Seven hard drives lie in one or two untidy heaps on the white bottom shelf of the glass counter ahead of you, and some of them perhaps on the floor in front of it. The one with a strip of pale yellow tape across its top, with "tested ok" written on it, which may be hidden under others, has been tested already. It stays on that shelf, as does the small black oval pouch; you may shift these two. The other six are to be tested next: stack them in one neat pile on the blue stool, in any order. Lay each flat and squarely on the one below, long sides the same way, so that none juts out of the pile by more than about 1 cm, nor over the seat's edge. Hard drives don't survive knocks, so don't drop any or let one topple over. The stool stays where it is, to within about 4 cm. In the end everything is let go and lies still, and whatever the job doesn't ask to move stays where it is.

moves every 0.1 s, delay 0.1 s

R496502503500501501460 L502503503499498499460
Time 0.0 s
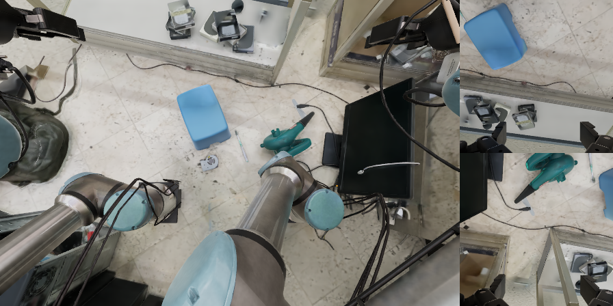C581 R582591322499589546400498503088 L412585325504587550400502504087

R493505506500503503460 L503505506498495498460
R486509512500505505460 L507510511497491497460
R481514516501507508490 L510514515496488495490
R473519523501510510460 L514519521495484494460
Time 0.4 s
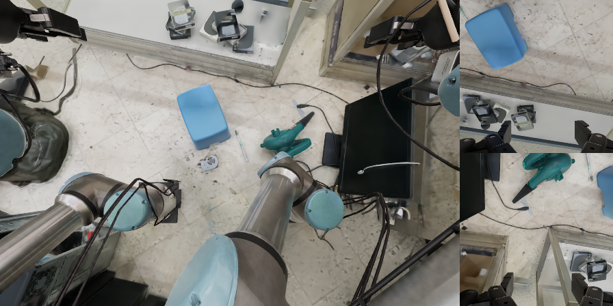C581 R581592323499589546400496505063 L413587326503587549400503501070

R468523528501512513460 L516524526493480492460
R461529535501514516460 L520530533492476491460
R456533540501516518460 L523535538490472489460
R452537544502517519468 L526539542490470488460
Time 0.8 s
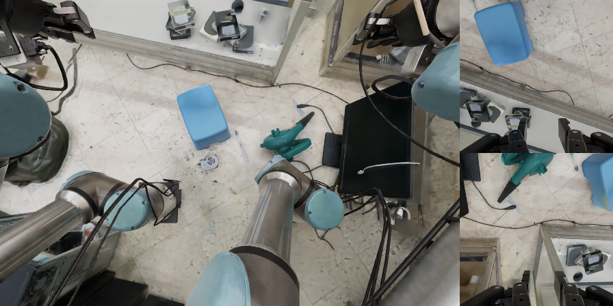C581 R574597330494588547402486514024 L417592331501590544402509485035

R450539547502518520483 L528542545489468488471
R449542550502518520492 L530544547489468487486
R449543551502519521493 L531546548489467487492
R450545553501519521500 L533548550489467487500
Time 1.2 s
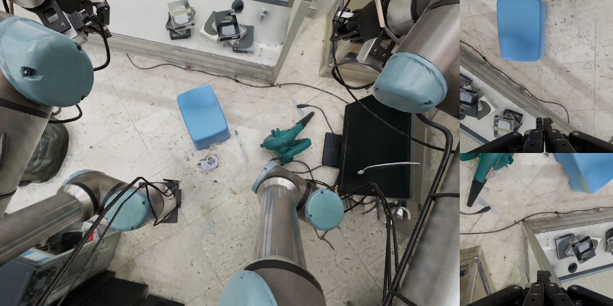C581 R563606341487586550409470528000 L423602342500593536410516459002

R450546554501519521500 L533550551489467487500
R451548556501519521500 L535552553489467488500
R451549558501518521500 L535553555489467488500
R452551560502518521500 L536555557488467487500
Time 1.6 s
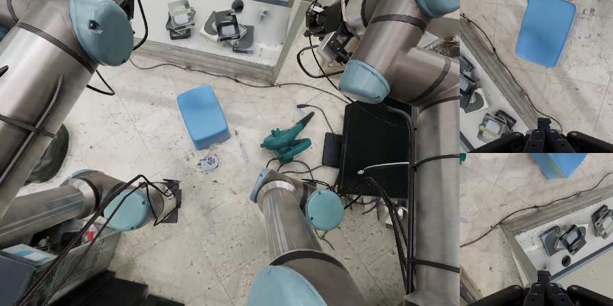C581 R551617354481582554421455541000 L431614354501596527427519435001

R453552562502518521500 L537557559488467487500
R454555564502519521500 L538559561488467487500
R454556566502519521500 L540561563489467487500
R455559569501519521500 L542563566489467487500
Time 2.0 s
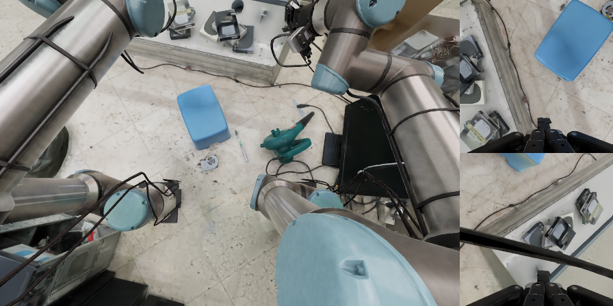C581 R541629370476577559437442551000 L440627368505598518450518416001

R456561571501519521500 L543566569489467487500
R458562575502519520500 L545568571489468487500
R460564577502518520500 L546569573489468488500
R462565578502518519500 L546570574489469488500
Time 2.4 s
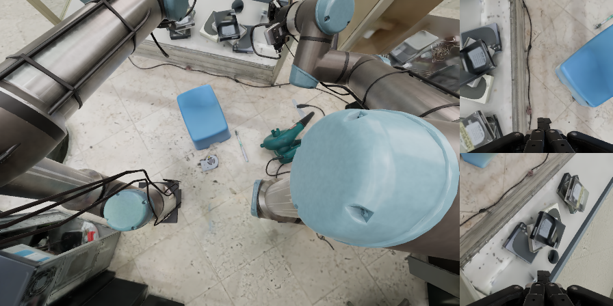C581 R530643387473572564457432559000 L451642384512599511476514404001

R464566579502517519500 L547570575489470489500
R467566580501516518500 L547570576490472489500
R469566580501515517500 L548570577491474490500
R474562576501511512500 L545565573493480492500
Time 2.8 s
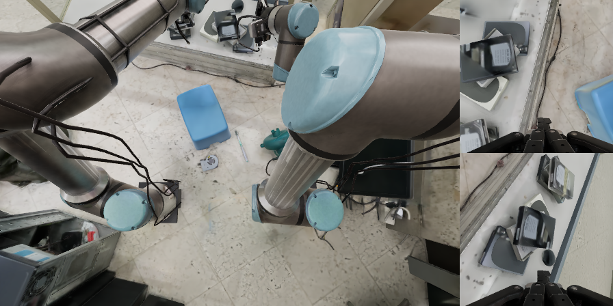C581 R522658406472567569477426563000 L462659402519598506502506400001

R477558571501508509500 L542561569495486495500
R481550562501504505500 L537552560497492497500
R485544555500502503500 L533545552498496498500
R488535544 L527536541
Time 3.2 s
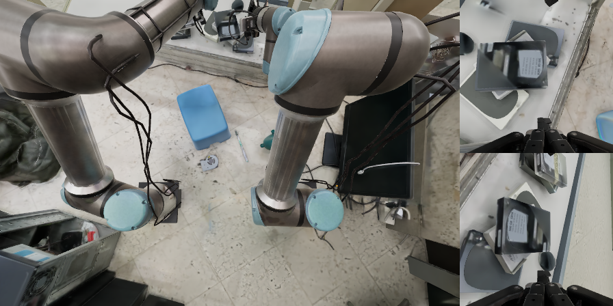C581 R517672424472564572488424563000 L472673418523597505516501401001

R491528535 L522529532
R494519523 L515520521
R496512514 L510513513
R498507508 L506507507
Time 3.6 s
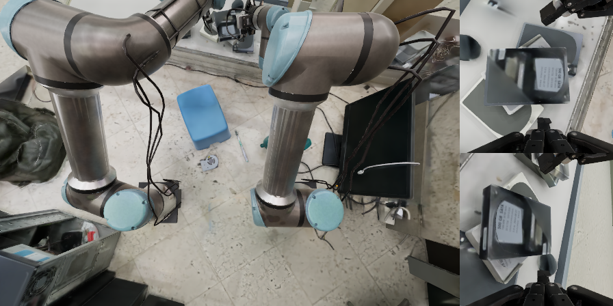C581 R515679433471564572489423563000 L478680427524597504517500401001

R499504504 L504504503
R500502502 L502502501
L502502500
hold
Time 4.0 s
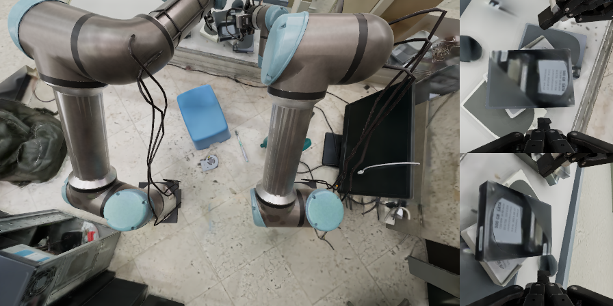C581 R514681434471564572489424564000 L479682428524597504517500401001

hold
hold
hold
hold
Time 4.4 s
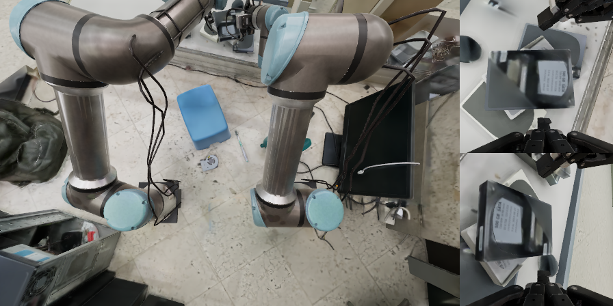C581 R514681434471564571489424564000 L479682428524597504517500401001

R500498499
R500497500
R500498501
hold
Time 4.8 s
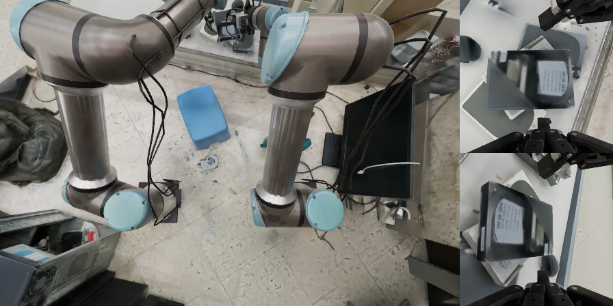C581 R514681434471564571489424564000 L479682428524597504517500401001

hold
hold
R502496502502500500500 L496496500
R504493503504500500500 L493492501
R501492504507500501500 L496490503501499500500
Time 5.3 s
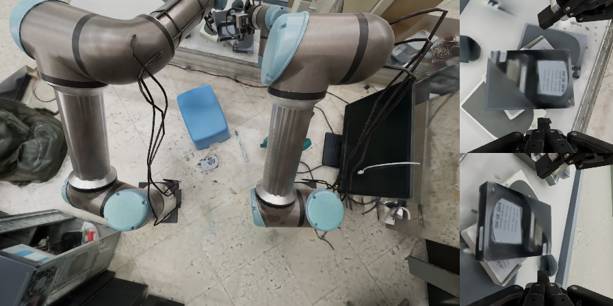C581 R514680434471563572489423563000 L479682428524597504517500401001

R497492505509499501500 L498489505
R495501504508499501500 L500496506
R495511503505499501500 L500504506
R496512501 L500506504
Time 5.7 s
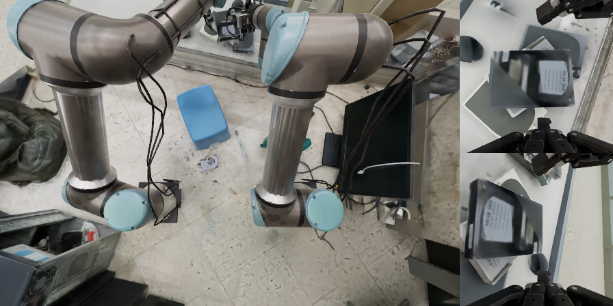C581 R514678436471558576489419558000 L478680428524597504517500402001

R497511501 L499507503
R498508500 L499505502
R498506499 L499503502
R499505499 L499502501
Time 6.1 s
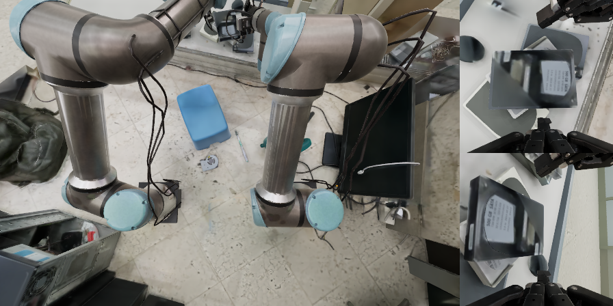C581 R514679436470556577489418556000 L479681429524597505518500402001

R499504499 L499502501
R499504499
R499503499
R499502499
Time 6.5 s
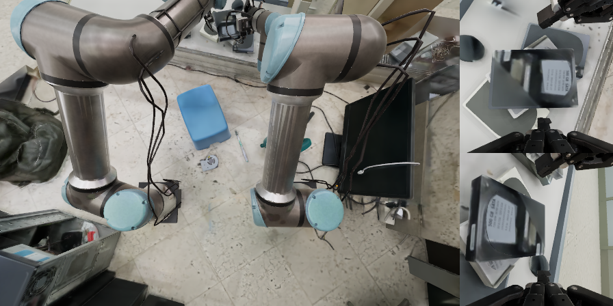C581 R514680436470557577489418556000 L478682429524597505518500402001

hold
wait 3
R499504500 L501505500
R498509500 L502510500
R498517500 L502518500
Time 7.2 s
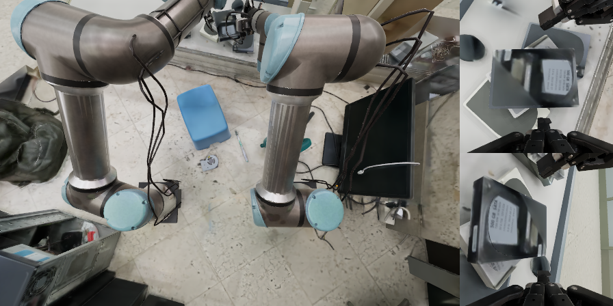C581 R514681436470557577489418556000 L478682429524597505518501402001

R498524500 L502524500
R498527500 L503528499
R498529500 L503530499
R498526500 L504528499
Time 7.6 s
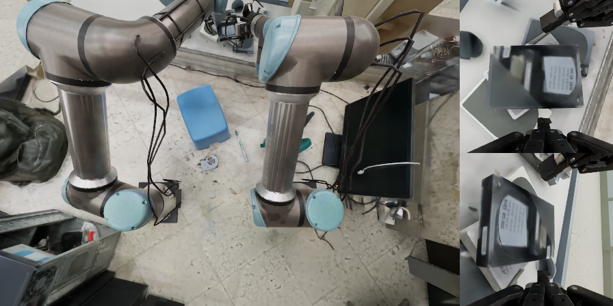C581 R513686436470557577489418557000 L478687430524597505518501402001

R497523500 L504525499
R497517500 L505519500
R496512500 L505514500
R496507500 L506509500
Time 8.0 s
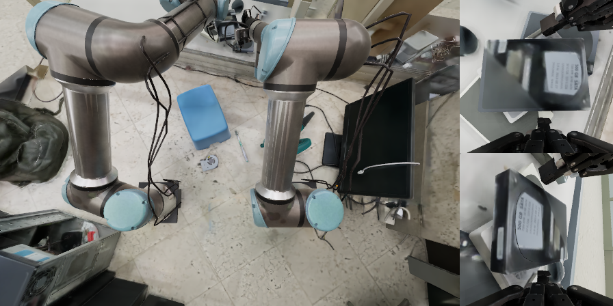C581 R512692435470557577489418557000 L479693430524597505518501402001

R496504500 L506505500
R496501500 L506503500
R496500500 L506501500
R496500500 L506501500
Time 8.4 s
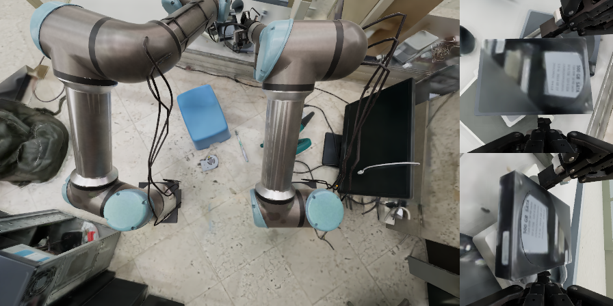C581 R511693435470557577489418557000 L480694430524597505518501402001

R496499500 L506500500
R496499500 L506500500
R495499500 L506500500
R494499500 L507500500
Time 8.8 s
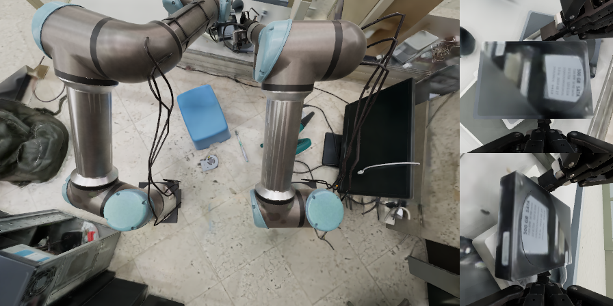C581 R511693435470557577489418557000 L481694430524597505518501402001

R493499500 L508500500
R493497499 L508498500
R493495499 L508496499
R493492499 L508492499
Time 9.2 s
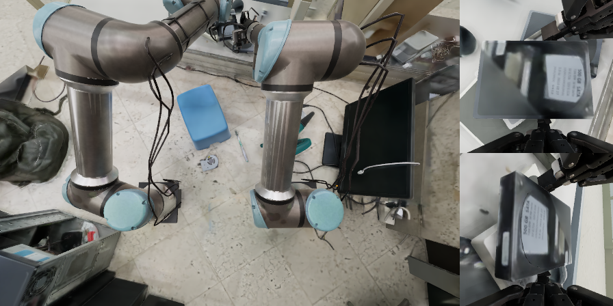C581 R511693435471557577490418557000 L481695430523597505519501402001

R493488499 L508488499
R494488499 L508488499
R494489499 L508489499
R494491499 L508491499
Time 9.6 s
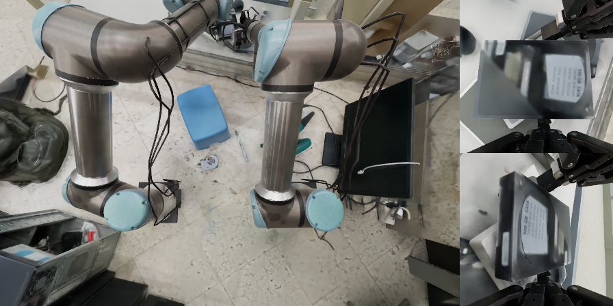C581 R511692435471557577490418557000 L481694430523597505519500402001

R494493499 L508493499
R494495499 L508494500
R494495499 L508495500
R494496499 L508495500
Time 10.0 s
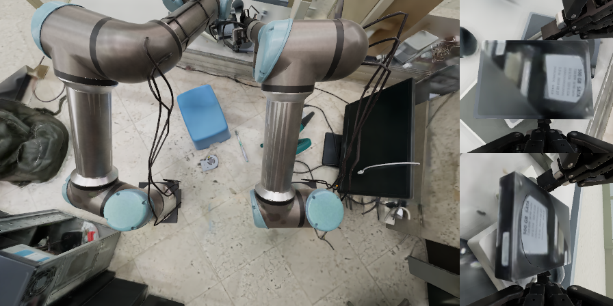C581 R511691435471557577490418557000 L481693430523597505519500402001

R494496499 L508495500
R494496499 L508496500
R494496499 L508496499
R494496499 L508496499
R494496500 L508496499
R494496500 L508496499
R494496500 L508496499
R493492496 L507492496
R492488492 L506488492
R489485483 L504485483500500499500
R487484474 L501484474
R484486463 L498486462
R481489454501497501500 L495488452501499499500
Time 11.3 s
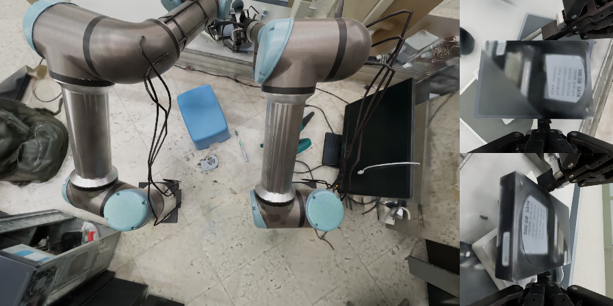C581 R510689432471557577490418557000 L480691427523597504519500402001

R478493443501496501500 L492492441501498499500
R476496435501496501500 L490496432
R474498428500495501500 L488498425501497499500
R473499423500495500500 L486500420501497499500
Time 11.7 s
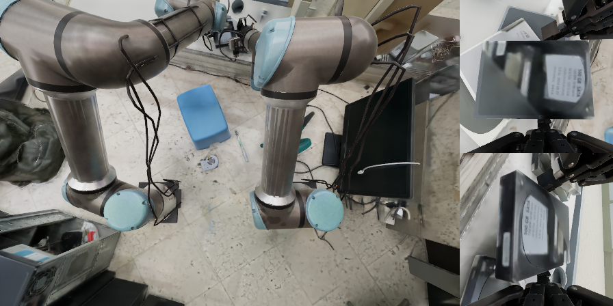C581 R506688420470557576489418557000 L476689414523597505521500402001

R472500421500494500500 L486500417500496499500
R472500419500494500500 L485501415500496499500
R472501419501494500500 L485501414500496499500
R472501419501493501500 L485501414501496499500
